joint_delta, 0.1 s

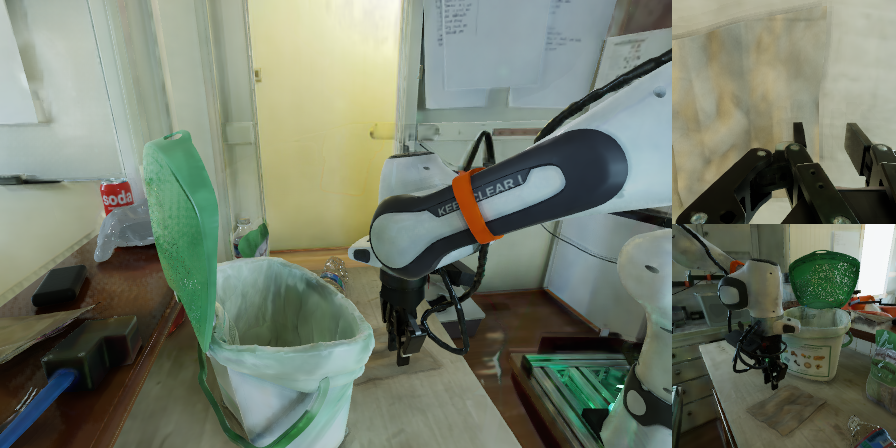R joints 87 45 -98 -148 57 123 -69, 403 -97 53, 0 1 -100, -25 97 1, 36. Camera 507 412 485, 1 -94 -35, -100 -1 -1

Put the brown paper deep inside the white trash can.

R469496536514512515502499
